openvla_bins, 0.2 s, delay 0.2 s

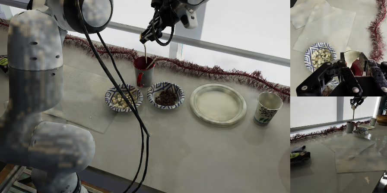R -3 -223 1103, -67 46 58, 10 -72 68, 35. Camera 912, 0 -68 -73

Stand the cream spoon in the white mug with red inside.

128 143 144 128 128 128 0
